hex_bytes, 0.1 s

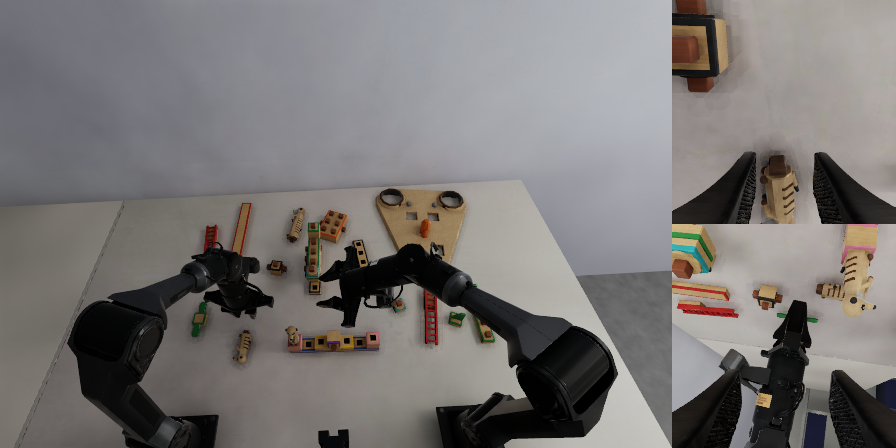R -41 675 345, -74 65 15, -6 17 -98, 50. L -248 819 364, 1 100 -3, 99 -1 -11, 33. Camera 887, -2 79 62, 100 3 0

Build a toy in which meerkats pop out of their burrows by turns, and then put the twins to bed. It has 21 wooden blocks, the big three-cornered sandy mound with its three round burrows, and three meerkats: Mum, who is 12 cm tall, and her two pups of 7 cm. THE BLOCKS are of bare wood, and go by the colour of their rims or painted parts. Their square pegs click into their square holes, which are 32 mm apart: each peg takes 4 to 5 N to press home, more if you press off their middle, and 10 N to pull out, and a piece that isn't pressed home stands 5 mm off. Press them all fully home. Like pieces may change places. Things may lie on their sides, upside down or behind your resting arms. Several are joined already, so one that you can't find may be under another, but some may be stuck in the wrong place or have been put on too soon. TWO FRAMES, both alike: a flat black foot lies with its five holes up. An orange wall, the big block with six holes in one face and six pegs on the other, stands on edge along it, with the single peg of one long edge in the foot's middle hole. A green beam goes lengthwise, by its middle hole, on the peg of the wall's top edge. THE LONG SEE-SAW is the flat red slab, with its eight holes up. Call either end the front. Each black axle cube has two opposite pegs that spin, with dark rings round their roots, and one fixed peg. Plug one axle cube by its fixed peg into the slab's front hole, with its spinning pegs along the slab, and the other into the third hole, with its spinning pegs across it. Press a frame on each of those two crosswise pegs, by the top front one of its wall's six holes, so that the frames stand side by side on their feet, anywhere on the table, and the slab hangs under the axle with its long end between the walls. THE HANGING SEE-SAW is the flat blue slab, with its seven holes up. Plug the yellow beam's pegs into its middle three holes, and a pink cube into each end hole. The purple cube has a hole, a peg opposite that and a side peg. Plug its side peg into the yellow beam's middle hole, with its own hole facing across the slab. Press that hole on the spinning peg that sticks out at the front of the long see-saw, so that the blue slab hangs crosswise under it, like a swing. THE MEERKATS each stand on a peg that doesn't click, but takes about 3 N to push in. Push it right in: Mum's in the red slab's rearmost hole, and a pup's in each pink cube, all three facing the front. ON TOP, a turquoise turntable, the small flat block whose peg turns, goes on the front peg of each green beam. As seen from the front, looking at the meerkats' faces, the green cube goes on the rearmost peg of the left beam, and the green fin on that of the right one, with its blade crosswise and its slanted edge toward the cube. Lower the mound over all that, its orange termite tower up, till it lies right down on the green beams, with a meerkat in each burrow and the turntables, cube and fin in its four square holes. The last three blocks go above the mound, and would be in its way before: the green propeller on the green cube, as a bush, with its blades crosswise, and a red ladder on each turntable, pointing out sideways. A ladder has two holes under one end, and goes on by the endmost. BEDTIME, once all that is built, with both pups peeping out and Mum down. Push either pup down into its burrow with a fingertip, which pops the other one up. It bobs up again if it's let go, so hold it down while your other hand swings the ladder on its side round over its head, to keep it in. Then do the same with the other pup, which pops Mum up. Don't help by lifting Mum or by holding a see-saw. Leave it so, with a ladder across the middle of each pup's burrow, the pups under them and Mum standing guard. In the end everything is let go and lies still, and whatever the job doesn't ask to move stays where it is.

8008008008008008007FF80180083080B80E7FBAF9
